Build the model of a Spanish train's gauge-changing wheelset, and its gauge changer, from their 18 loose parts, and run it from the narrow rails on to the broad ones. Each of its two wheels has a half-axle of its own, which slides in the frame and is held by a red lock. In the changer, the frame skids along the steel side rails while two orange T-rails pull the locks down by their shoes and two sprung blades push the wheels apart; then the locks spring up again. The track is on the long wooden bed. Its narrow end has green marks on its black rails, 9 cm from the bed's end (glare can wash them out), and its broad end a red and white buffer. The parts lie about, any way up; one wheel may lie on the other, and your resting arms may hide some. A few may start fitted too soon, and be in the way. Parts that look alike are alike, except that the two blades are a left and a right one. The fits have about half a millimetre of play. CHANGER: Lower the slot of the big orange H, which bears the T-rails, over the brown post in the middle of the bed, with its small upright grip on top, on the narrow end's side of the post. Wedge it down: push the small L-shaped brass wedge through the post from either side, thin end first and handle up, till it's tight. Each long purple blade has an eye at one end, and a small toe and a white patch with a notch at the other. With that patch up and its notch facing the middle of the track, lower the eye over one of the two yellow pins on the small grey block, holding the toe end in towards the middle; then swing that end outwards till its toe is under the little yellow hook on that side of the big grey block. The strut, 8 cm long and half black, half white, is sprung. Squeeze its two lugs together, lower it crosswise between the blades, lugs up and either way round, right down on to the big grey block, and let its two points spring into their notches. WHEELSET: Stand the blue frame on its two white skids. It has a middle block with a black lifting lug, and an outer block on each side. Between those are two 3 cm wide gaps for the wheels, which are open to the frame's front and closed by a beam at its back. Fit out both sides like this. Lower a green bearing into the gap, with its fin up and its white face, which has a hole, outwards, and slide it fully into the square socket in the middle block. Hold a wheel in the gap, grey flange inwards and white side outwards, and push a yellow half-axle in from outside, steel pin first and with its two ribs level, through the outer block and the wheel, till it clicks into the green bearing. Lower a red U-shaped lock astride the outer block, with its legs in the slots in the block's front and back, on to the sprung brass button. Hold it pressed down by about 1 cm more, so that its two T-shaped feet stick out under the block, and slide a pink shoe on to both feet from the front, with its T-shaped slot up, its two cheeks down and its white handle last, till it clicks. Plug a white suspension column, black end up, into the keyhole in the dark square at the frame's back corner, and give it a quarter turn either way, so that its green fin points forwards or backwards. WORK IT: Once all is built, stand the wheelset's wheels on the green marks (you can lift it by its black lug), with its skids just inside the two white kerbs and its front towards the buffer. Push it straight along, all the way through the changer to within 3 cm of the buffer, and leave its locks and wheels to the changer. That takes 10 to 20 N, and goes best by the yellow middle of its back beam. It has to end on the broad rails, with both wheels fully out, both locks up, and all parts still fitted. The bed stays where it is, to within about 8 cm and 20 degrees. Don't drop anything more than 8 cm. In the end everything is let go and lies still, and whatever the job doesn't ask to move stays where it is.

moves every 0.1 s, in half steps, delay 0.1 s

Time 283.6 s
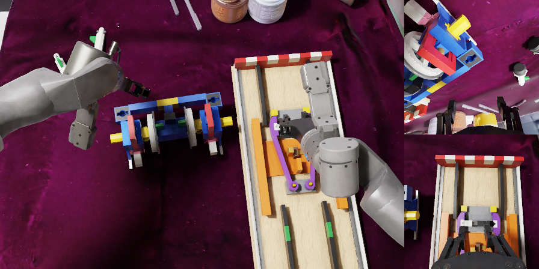C571 R547743341490579561599501516030e612690246 L462741356510594533409496540066e406648279

R504502500 L440502528506462498500
L438506528504462500500
L442512528504462498500
L442516528506462498500
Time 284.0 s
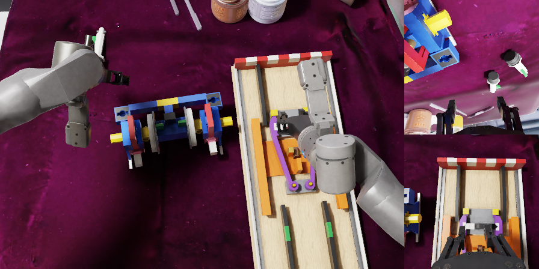C571 R546743342490579561599501515030e611691247 L451742361502593537401496514066e404650278

L441524524506460500500
L445528521504460500500
L449534521504462498500
L453536521504464498500
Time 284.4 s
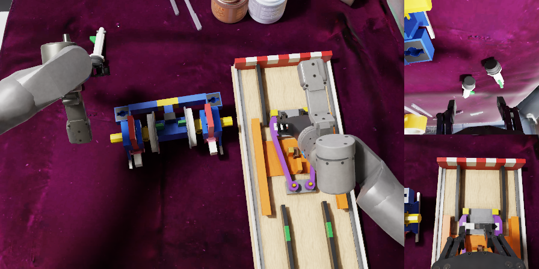C571 R546744342490579561599501515030e611691247 L439748366492592539401497486066e404654278

L471522512502478500500
L477520511502480500500
L475522516504476498500
L473524512504476500500
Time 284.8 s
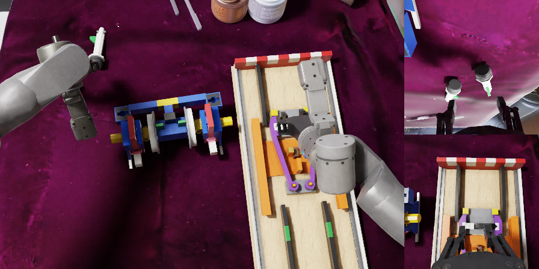C571 R546744342490579561599501515030e611691247 L433754368486591538405499468066e406658279

L483512509502486500500
L489510509502490500500
L489510511502490500500e506520502
L490512507500490500500e506520502
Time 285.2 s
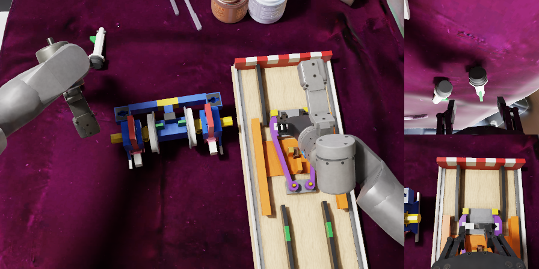C571 R546744342490579561599501515030e611691247 L430757370482591538409499458066e408661280

L490510507502492500500
L491508509502492500500
L491508509502492500500
L493508508502492500500
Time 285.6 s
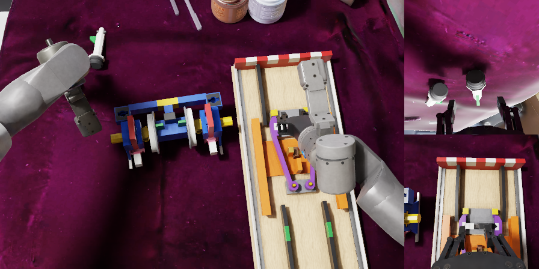C571 R546744342490579561599501515030e611691247 L428760371480591537411499454066e409664281

L494506504
L496500504
L498498504
L498496504
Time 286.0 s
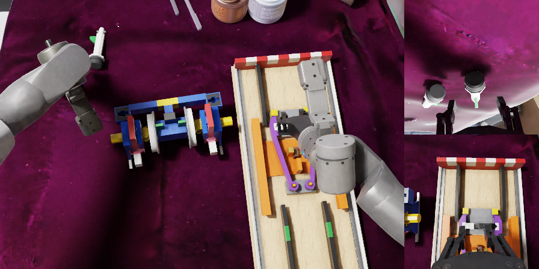C571 R546744342490579561599501515030e611691247 L427761371479590537412499452066e410665281

L500496502
L498496504
L498496504
L498496502
L500496502
L500496504
L500496504
L498496502
L498496502
L498496504
L500496504
L500496502
L500496502
L500496504
L498496504
L498496502
L498496502
L500496502
L500496502
L498496504
L498496504
L498496502
L498496502
L500496502
L495512508500498498468
L491524515502498498468
L489526513502498500479
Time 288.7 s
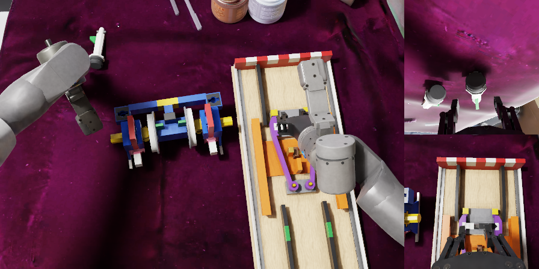C571 R546744342490579561599501515030e611691247 L427763372480591537413500451048e411666282

L491520511500498502495
L491516509
L493512508
L492512506
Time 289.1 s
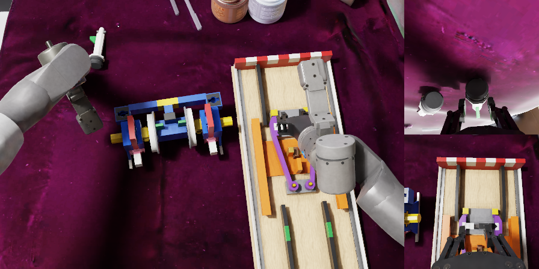C571 R546744342490579561599501515030e611691247 L426767374479591537413500451035e414669283

L494512506
L494512506
L495510508
L494504506
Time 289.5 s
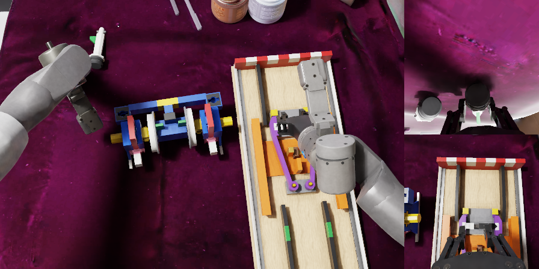C571 R546744342490579561599501515030e611691247 L425770375479591537413500451035e416671283

L494500502
L496498502
L496498502
L496498502
L496498502
L496498502
L496498502
hold
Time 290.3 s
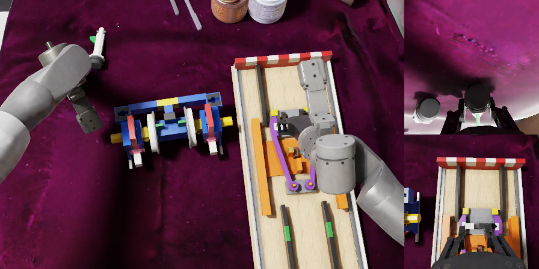C571 R546744342490579561599501515030e611691247 L425771376479591537413500451035e417671283

hold
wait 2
L500498500500500500465
L500498500500500500465
L500500500500500500478
